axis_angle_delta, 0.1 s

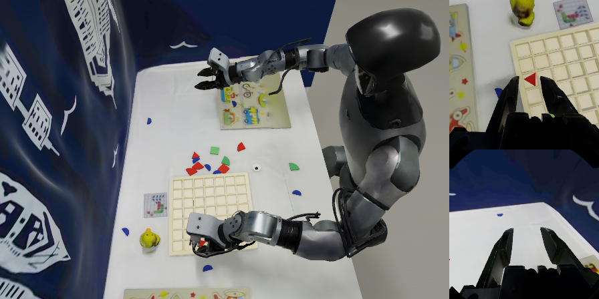R 391 -300 103, 91 -17 -37, -18 -98 0, 45. L 384 179 22, 58 -11 -81, -19 -98 0, 35. Camera 334 471 854, -1 -56 -83, -100 3 0

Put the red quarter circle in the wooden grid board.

right position: 0.0 0.0 0.0; rotation: 0.45 0.89 -0.11 0.1; gripper: 4.6
left position: 0.0 0.0 0.4; rotation: -0.94 -0.05 -0.34 0.1; gripper: 3.6
